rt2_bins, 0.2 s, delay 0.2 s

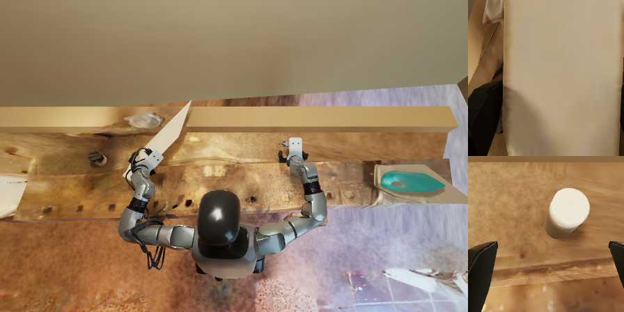R 373 -257 61, 65 -4 -76, -2 -100 3, 80. L 311 367 84, 67 27 -69, -46 -58 -67, 74. Camera -40 -36 1045, 37 2 -93, 4 -100 -1

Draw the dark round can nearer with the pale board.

0 132 124 126 130 126 117 0 118 149 133 139 127 141 84
